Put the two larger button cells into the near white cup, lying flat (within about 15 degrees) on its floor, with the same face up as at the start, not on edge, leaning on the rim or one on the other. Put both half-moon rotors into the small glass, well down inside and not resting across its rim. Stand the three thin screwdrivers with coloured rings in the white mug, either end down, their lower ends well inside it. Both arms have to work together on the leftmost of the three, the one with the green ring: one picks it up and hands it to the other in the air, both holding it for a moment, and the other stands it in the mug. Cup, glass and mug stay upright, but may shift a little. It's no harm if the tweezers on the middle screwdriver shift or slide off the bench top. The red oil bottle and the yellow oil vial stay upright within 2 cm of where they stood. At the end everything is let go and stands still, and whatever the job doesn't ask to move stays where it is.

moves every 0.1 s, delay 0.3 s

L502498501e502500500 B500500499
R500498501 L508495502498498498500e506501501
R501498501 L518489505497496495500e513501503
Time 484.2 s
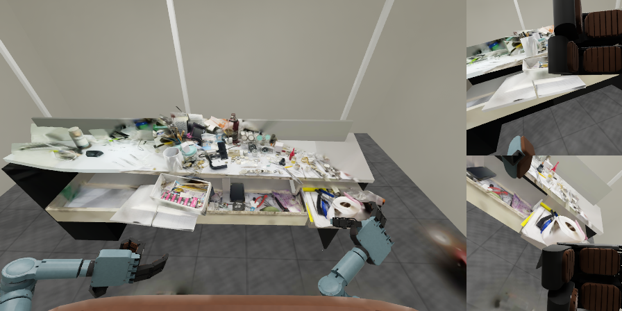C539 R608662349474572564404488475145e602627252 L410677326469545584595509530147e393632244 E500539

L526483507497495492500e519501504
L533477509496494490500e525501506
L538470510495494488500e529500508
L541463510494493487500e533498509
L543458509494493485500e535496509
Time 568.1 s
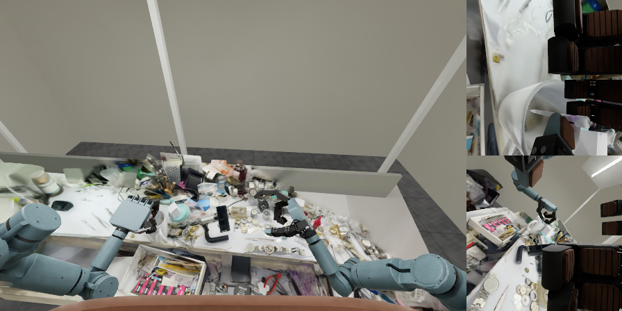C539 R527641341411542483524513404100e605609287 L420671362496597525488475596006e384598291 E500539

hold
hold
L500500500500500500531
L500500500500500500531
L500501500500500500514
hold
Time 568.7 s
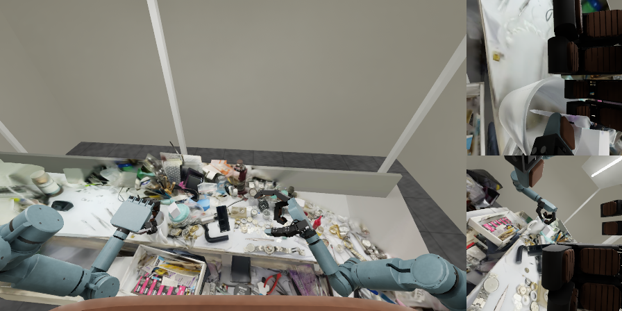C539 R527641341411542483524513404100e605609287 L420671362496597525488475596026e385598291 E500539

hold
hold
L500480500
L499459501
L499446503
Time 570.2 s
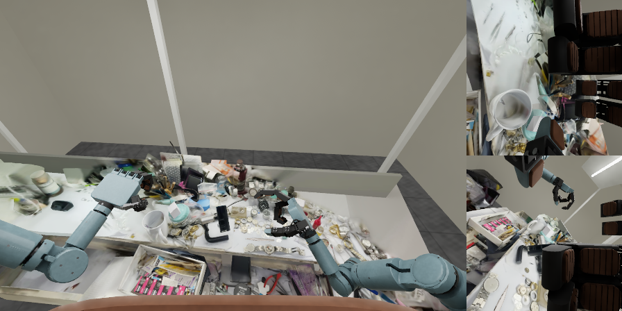C539 R527641341411543483524512404100e608609288 L420637362497597525488475596034e372568297 E500539

R528534502496505484500e522493504
R545547501494507478500e531489505
R561556498492508474500e536485504
R574559492490510471500e541483502
R584556484488511469500e544480499
R588550474487511471500e543479495
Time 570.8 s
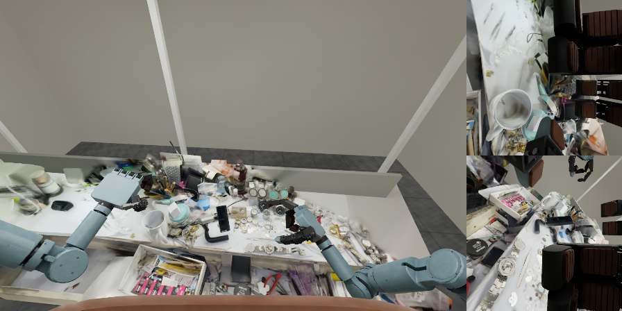C539 R545661341428568487516498401100e617605288 L420637362497597525488475596034e372568297 E500539

R585541468487510474500e540481492
R576532463486509477500e536482490
R562522464488508482500e530484489
R544513471491506488500e521489490
R525507481494504493500e513493494
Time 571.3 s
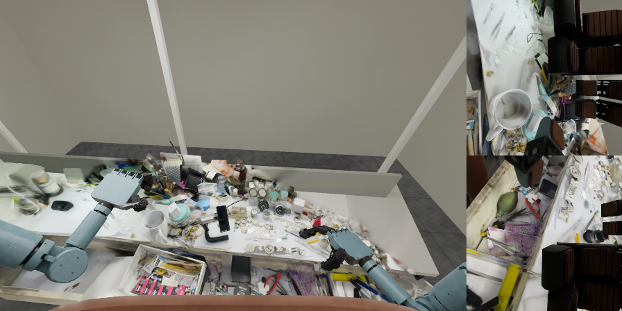C539 R589686327470593478490474404100e637596287 L420637362497597525488475596034e372568297 E500539

R509502493498502498500e505497498
hold
hold
hold
hold
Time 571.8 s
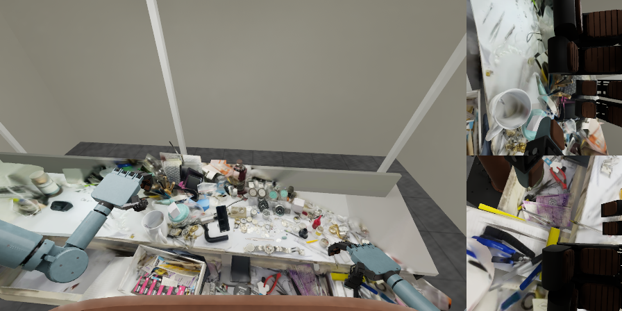C539 R601690319479593471481467408100e644592283 L420637362497597525488475596034e372568297 E500539

R500501501
R499503501
R499503500
R499503500e508503490
R499503501e510503487
R501503500
R500502500
R499502501
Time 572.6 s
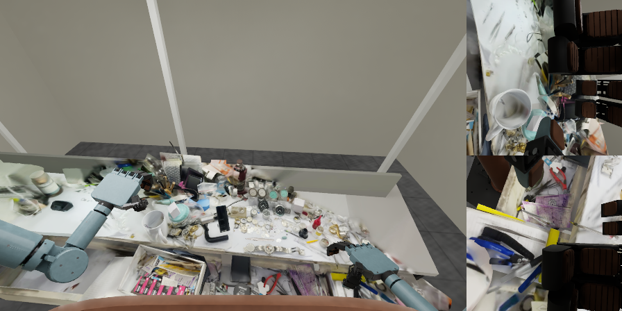C539 R600691319479593471481467408100e645593282 L420637362497597525488475596034e372568297 E500539

R499503501e505503491
R499503501e506503489
R501503500
R500502500
R499502500
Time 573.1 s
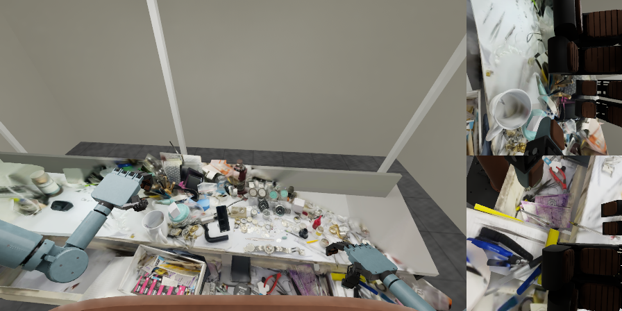C539 R600692320479593471481467408100e647594279 L420637362497597525488475596034e372568297 E500539

hold
Re503501495
Re504501494
hold
hold
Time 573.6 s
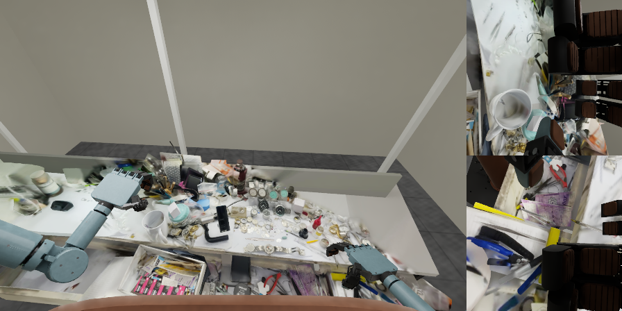C539 R599693320479593471481467408100e647595278 L420637362497597525488475596034e372568297 E500539

hold
hold
hold
hold
hold
R501501500
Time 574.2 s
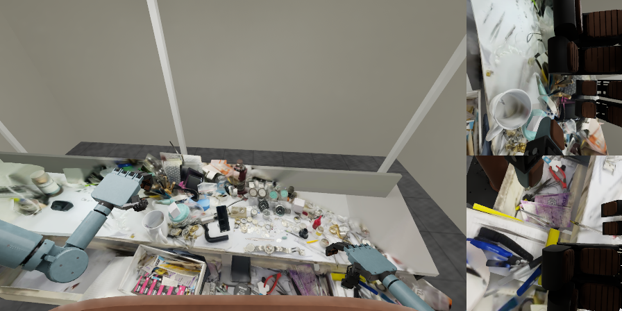C539 R600693320479593471481467408100e648595277 L420637362497597525488475596034e372568297 E500539

R501502499
R501502499
hold
R500502501e504502493
R500503501e503503492
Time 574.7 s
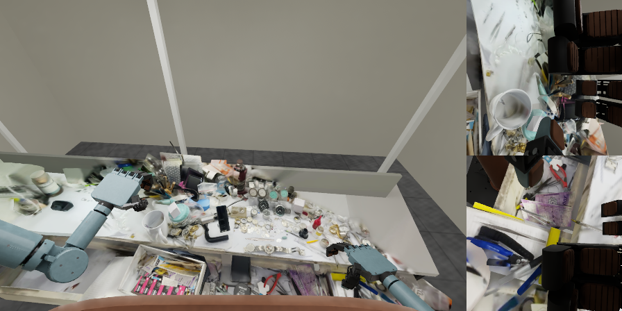C539 R600693319479593471481467408100e648595276 L420637362497597525488475596034e372568297 E500539

R501502500
hold
hold
hold
hold
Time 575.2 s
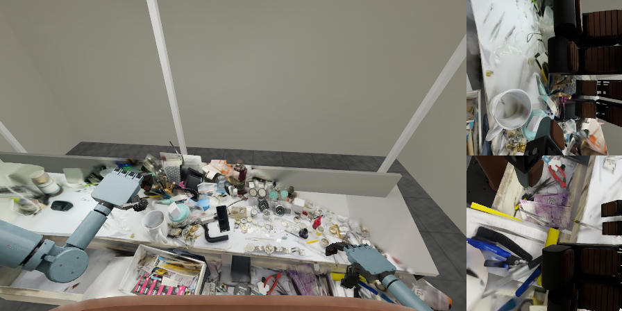C539 R600694320479594471481467407101e649596274 L420637362497597525488475596034e372568297 E500539

R500501496
R501501493
R501501493
R501501494
R500501496
R500501496
R500501495
R500501495e504501493
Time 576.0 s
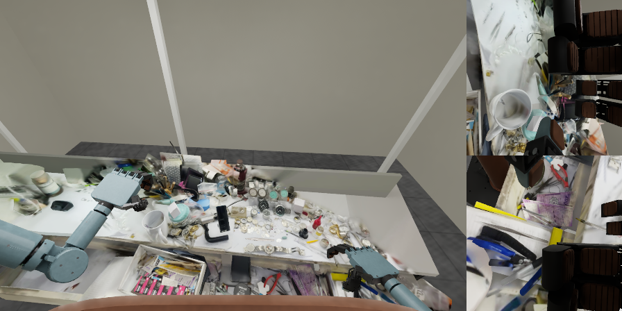C539 R600694318479594472481468407103e649597273 L420637362497597525488475596034e372568297 E500539

R499501495e504501493
R500500496
R500500496
R500501497
R500501498
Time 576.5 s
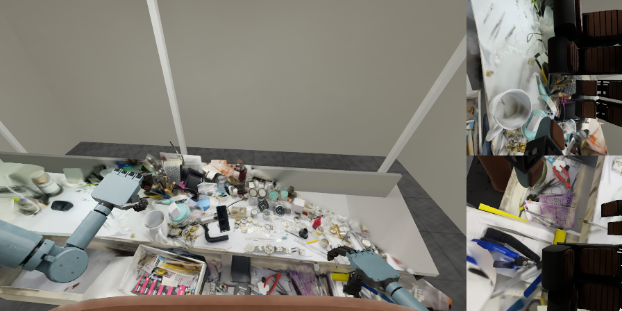C539 R600694316479594472481468407103e650597271 L420637362497597525488475596034e372568297 E500539

R500501497
R500501497
R500500497
R500500497
R500501497
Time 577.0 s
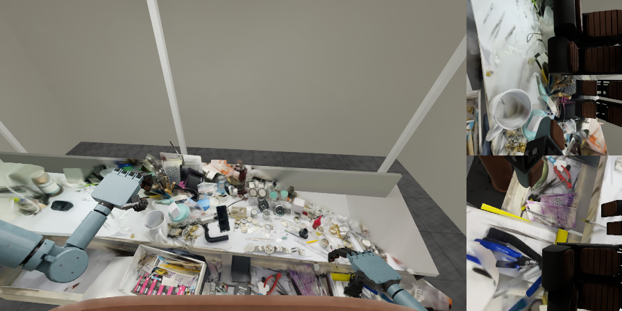C539 R600694314479594472481468407103e650597271 L420637362497597525488475596034e372568297 E500539

R500501498
R500501497
R500500497
R500500497
R500501498
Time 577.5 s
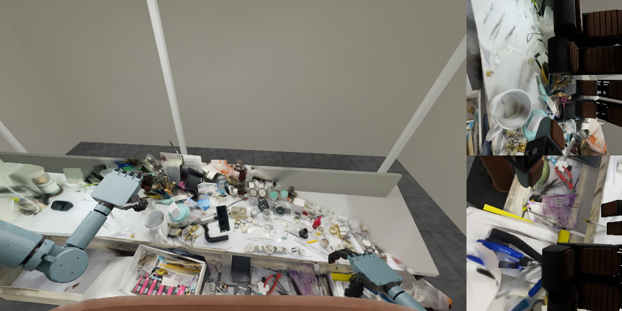C539 R600694313479594472481468407103e650598270 L420637362497597525488475596034e372568297 E500539

hold
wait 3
R500496505
R499491510
R499494509
R500499506
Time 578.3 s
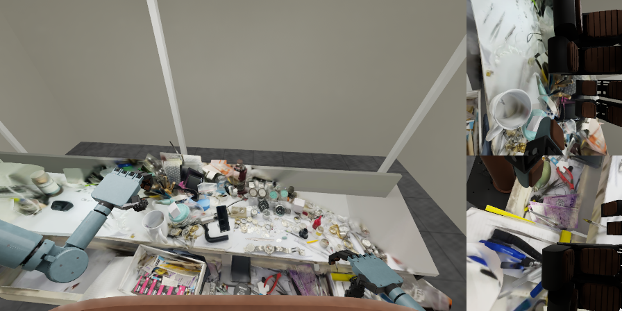C539 R600694312479593471481467408103e651597270 L420637362497597525488475596034e372568297 E500539

R500501503
R500501503
R500501503
R500501503
R500501503
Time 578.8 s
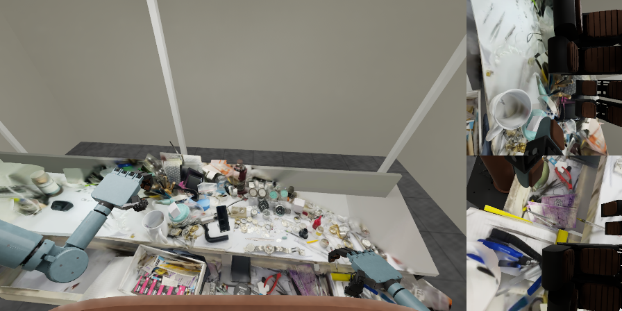C539 R600693314480593471481467408102e651596271 L420637362497597525488475596034e372568297 E500539

R500501503
R500500503
R500500503
R500501502
R500501502
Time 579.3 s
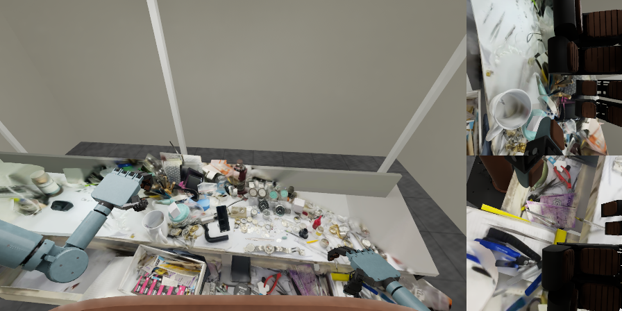C539 R600693316480593471481467408102e651596271 L420637362497597525488475596034e372568297 E500539

R499501503e502501496
R499501503e502501496
hold
hold
hold
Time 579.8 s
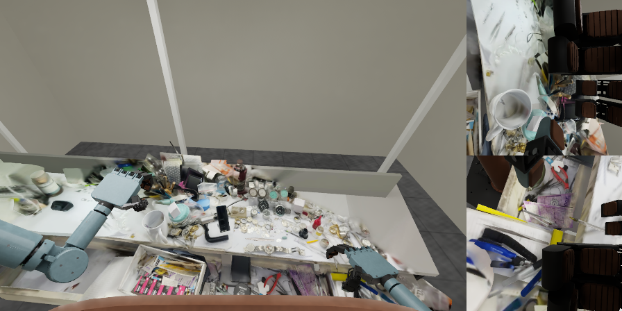C539 R600693318479593471481467408102e650596271 L420637362497597525488475596034e372568297 E500539

hold
hold
hold
hold
R500501500
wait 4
R500502500
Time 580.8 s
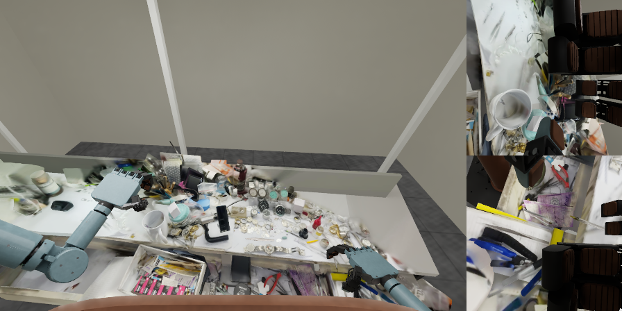C539 R600694318480593471481467408102e650597271 L420637362497597525488475596034e372568297 E500539

R500502500
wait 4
R500501498
R500500497
R500500496
R500501496
R500501497
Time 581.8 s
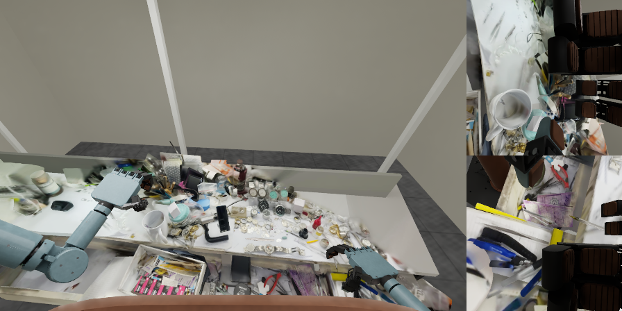C539 R600694317479594472481468407102e650597271 L420637362497597525488475596034e372568297 E500539

R500500497
R500500497
R500501498
R500501498
R499500498
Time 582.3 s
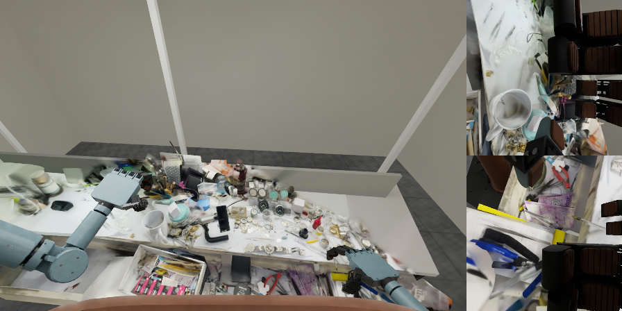C539 R600694316479594472481468407102e650597270 L420637362497597525488475596034e372568297 E500539

R500500497
R500500497
R500501497
R500501497
R500500497
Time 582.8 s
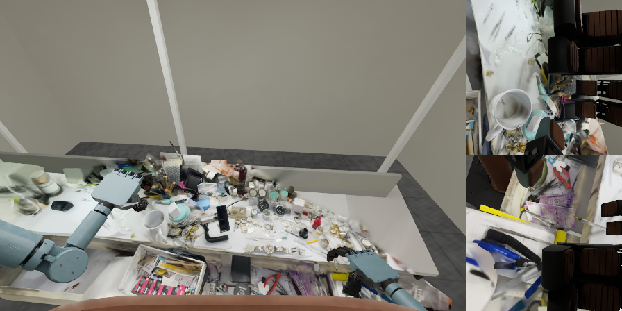C539 R599694315479594472481468407103e651598270 L420637362497597525488475596034e372568297 E500539

R500500498
R499501498
hold
hold
hold
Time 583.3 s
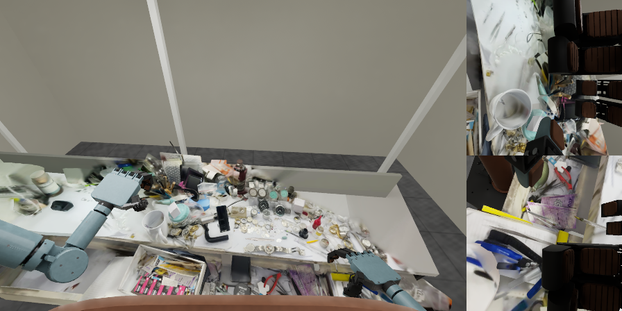C539 R599694314479594472481468407103e651598269 L420637362497597525488475596034e372568297 E500539

hold
R500500498
R500500496
R500500497
hold
R500497501
R500494502
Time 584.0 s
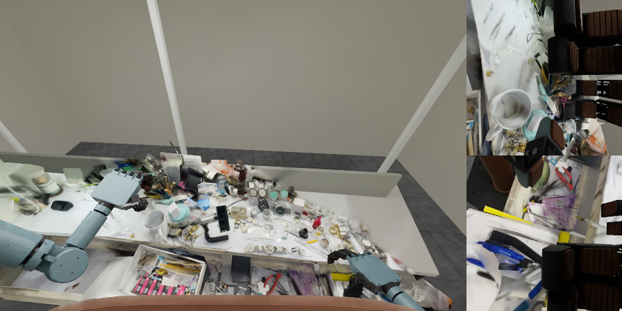C539 R599694313479594472481468407103e651598269 L420637362497597525488475596034e372568297 E500539

R500486501
R500479501
R500474501500500501460
R500471501500500501460
R501477502500500500460
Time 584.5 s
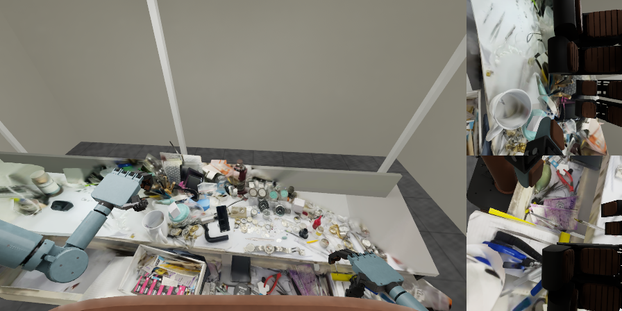C539 R599688312480593470481467408084e655593267 L420637362497597525488475596034e372568297 E500539

R501485502500501500461
R501493501500501500492
R500498500
hold
hold
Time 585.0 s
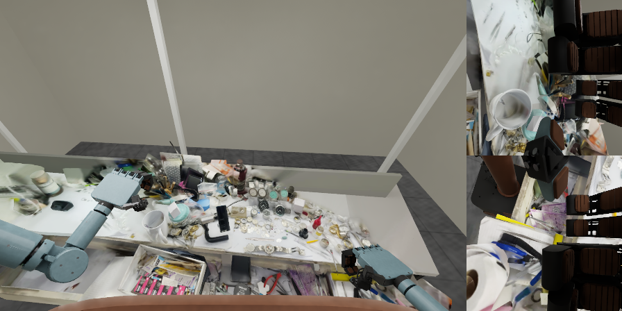C539 R599679312480593470481466408017e659588265 L420637362497597525488475596034e372568297 E500539

R499499504502499500500e499501501
R494497514506498498500e495506505
R488495527511497496500e489512509
R479491537516497496500e483519512
R473485545520499495500e477525513
R467478549523501496500e471529512
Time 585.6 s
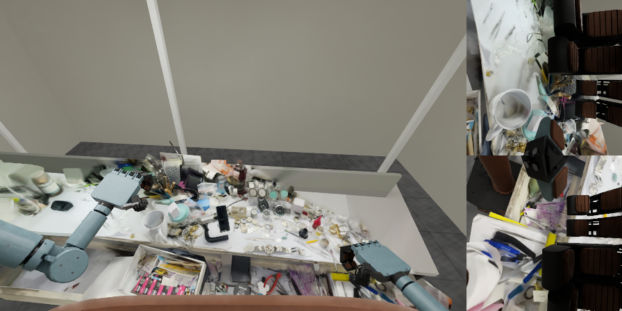C539 R597678319483596479482476405017e656591266 L420637362497597525488475596034e372568297 E500539

R465472549524505498500e465534508
R469468546524511499500e460537503
R479468539522517500500e456539497
R492473527518523501500e453538491
R506482514513529502500e451536485
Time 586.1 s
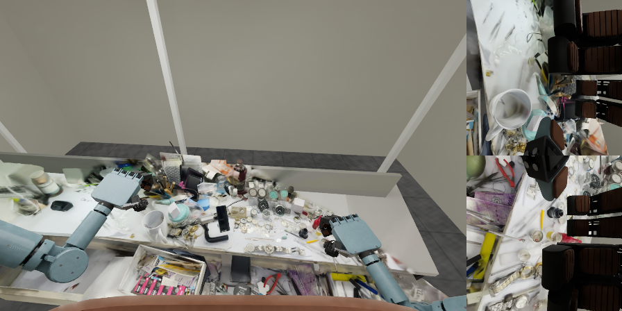C539 R582662347493596527471524407017e638607269 L420637362497597525488475596034e372568297 E500539

R518495499507532502500e450532479
R528509483500534500500e452527474
R533521467495534499500e455522472
R531528455491531499500e458516472
R526530450488528498500e464511474
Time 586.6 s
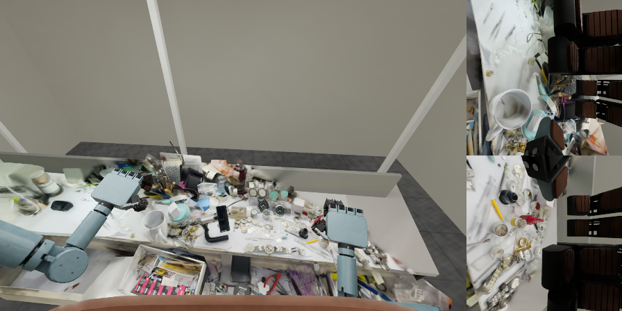C539 R589657350513590541431538439018e617622262 L420637362497597525488475596034e372568297 E500539

R519528451488523498500e469507478
R512522459490516498500e477504483
R506513475494509499500e487502489
R502505491498503500500e495501496
R500501498
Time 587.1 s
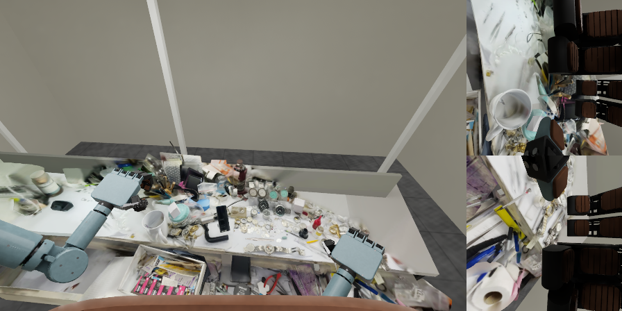C539 R603671325531594512410533471018e599629250 L420637362497597525488475596034e372568297 E500539

hold
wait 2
R500506500500501499500
R500512501500502499500
R499513501500502499500
R499510501
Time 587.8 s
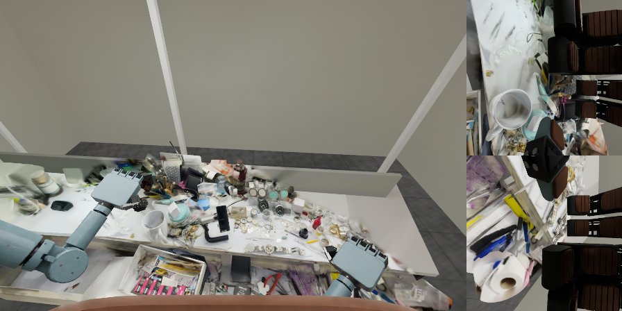C539 R604673324532594510410534473018e595629249 L420637362497597525488475596034e372568297 E500539

R499510500500502499500
R499513500
R498513500500502499500
R498510500
R497509500500502498500e480505504
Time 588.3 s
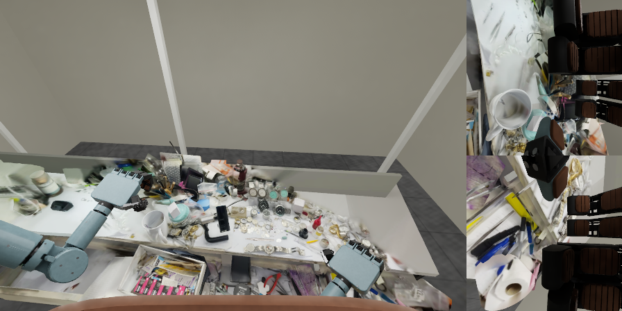C539 R604681324533594509409535476018e583627251 L420637362497597525488475596034e370569296 E500539

R499513500500502498500e495518503
R500517499500503499500e499523500 L498501501e472521480
R499513501 L499499501
R499512501500501499500 L500494501
R499511500 L501490501
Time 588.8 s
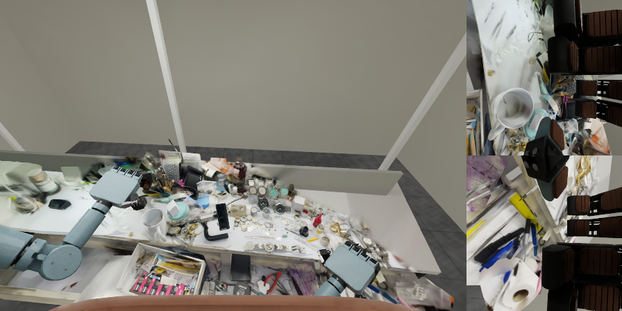C539 R600681324536593508409536480018e569623254 L418634364497597524490476597034e362568297 E500539

R499510500501501499500 L499490502
R500509500 L500490501
R500509500500501500500 L500491501
R500507500 L501491501
R499505500 L500492501
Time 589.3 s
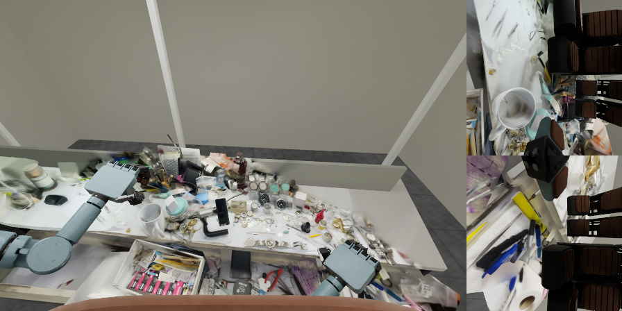C539 R600678320537592507409538483018e567622251 L419627363498597524491476597034e355567292 E500539

R499505500500501499500e500509502 L500493500e489508489
R500506500 L500496500
R500506501 L500497500
R500504500500501500500 L500496500
R500504500 L500497500
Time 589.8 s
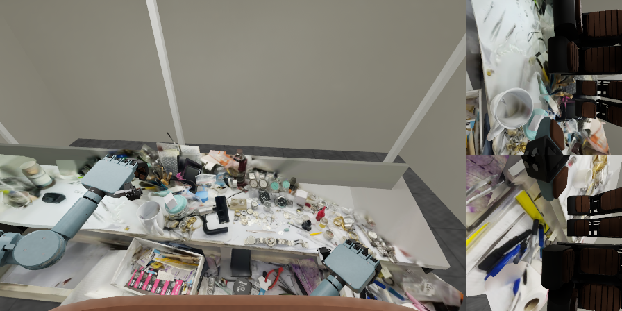C539 R600677323538592507409539483018e566620254 L417621364497597525490475596034e351566288 E500539

R499504500500501499500 L501497500
R499504500e500504506 L500497500e496504495
R499504501
R500503500e503502506
R500503500e502501508 L501498500
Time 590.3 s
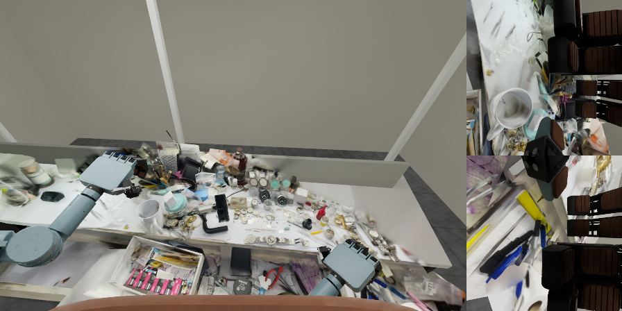C539 R603676322538592507409539483018e570619254 L421617361497597525489475596034e354565282 E500539

R500503500 L501498500
R500504499500502500500
R500503500
R500504500
R500503500
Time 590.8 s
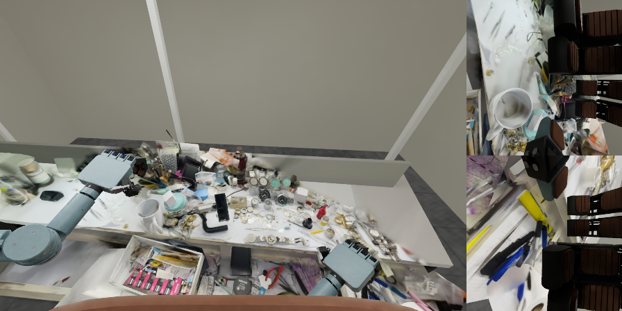C539 R601676322539592506409539485018e567619257 L419616362497597525490475596034e351565283 E500539

R500503500e504503505
R500503500e504507503
R501503500
hold
hold
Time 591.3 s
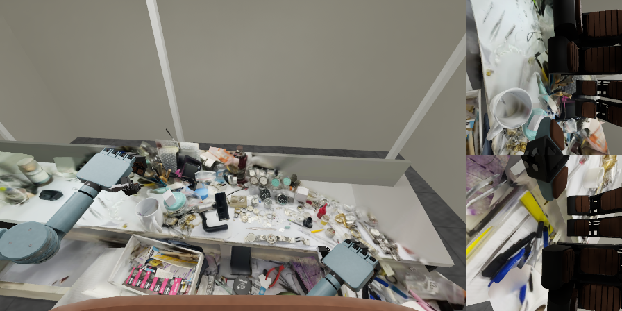C539 R600676322539592506409539484018e568618258 L419615362497597525490475596034e350565283 E500539

hold
Re501504497
Re501504496
hold
hold
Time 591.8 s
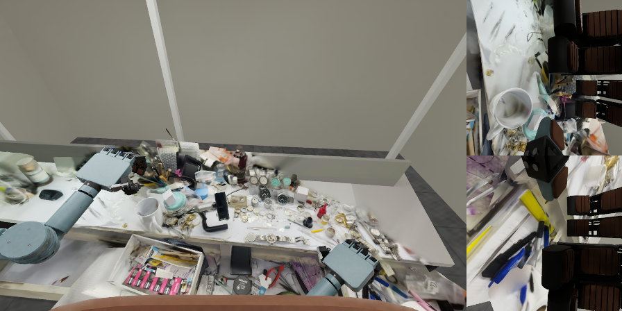C539 R601675322539592506409539485018e568618259 L419614362497597525490475596034e350565283 E500539

hold
hold
hold
hold
R500502501
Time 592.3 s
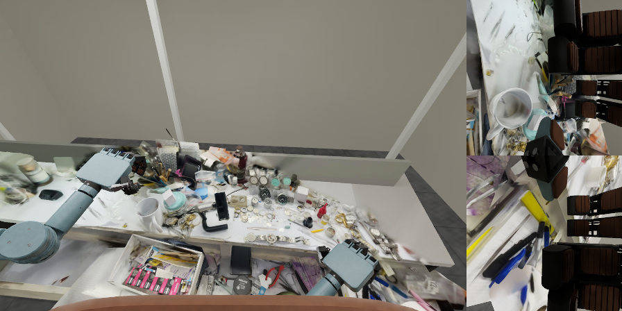C539 R601676322539592506409539485018e568619259 L419614362497597525490475596034e350565282 E500539

R500504501
R499504501
R499504501
R500503501
R500504501e504505502
R499504501
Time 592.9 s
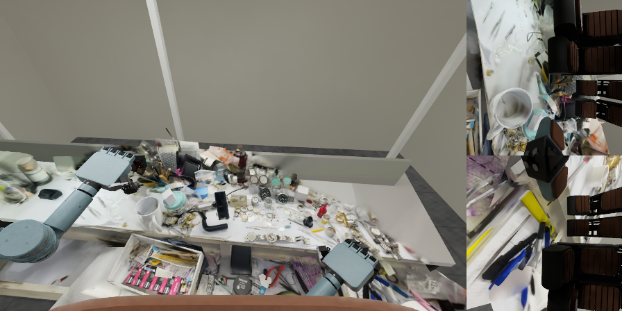C539 R602676324539592506409539485018e569619262 L420614364497597525490475596034e350565284 E500539

R500503501
R500503501
R500502501
R500503500
R500503500
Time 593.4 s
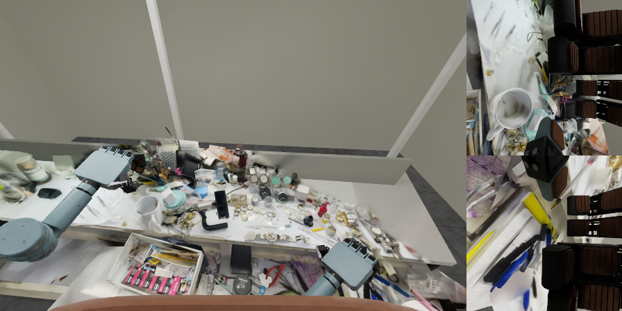C539 R601676325539592506409539485018e570619262 L420612364497597525490475596034e350565283 E500539

R500504500e506505502
R499504500e506507502
R500504500
R501504501
R500502500
